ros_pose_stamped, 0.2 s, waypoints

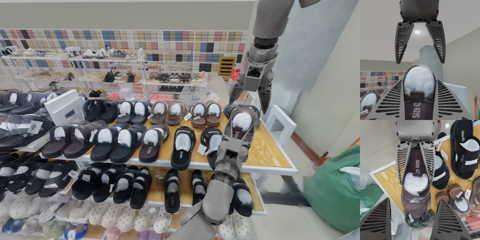R 413 -241 245, 27 -15 -95, 51 86 1, 118. L 388 -225 179, 85 -46 27, -47 -88 -1, 77. Base. Camera -100 26 515, 84 0 -55, 0 -100 0
right_pose: {position: {x: 0.4135, y: -0.2407, z: 0.2447}, orientation: {x: 0.262, y: 0.952, z: -0.036, w: 0.154}}
right_gripper: {position: 0.1178}
left_pose: {position: {x: 0.3875, y: -0.2246, z: 0.1791}, orientation: {x: 0.585, y: -0.150, z: 0.774, w: 0.191}}
left_gripper: {position: 0.0769}
base: {forward: 0.0000, left: 0.0000, turn_left: 0.000}

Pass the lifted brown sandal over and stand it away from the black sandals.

right_pose: {position: {x: 0.4167, y: -0.2416, z: 0.2369}, orientation: {x: 0.262, y: 0.952, z: -0.035, w: 0.155}}
right_gripper: {position: 0.1199}
left_pose: {position: {x: 0.3877, y: -0.2245, z: 0.1788}, orientation: {x: 0.586, y: -0.150, z: 0.774, w: 0.190}}
left_gripper: {position: 0.0389}
base: {forward: 0.0000, left: -0.0001, turn_left: 0.000}
